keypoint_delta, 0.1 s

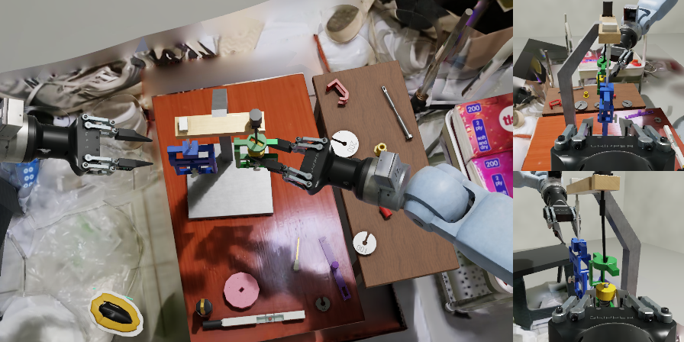R 6 1083 372, -91 25 34, 35 -1 94, 28. L -176 1044 358, 87 50 6, 8 0 -100, 38. Camera 1352, 0 95 30, 100 0 0

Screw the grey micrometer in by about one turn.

R491500478520500558506501503 L500500500
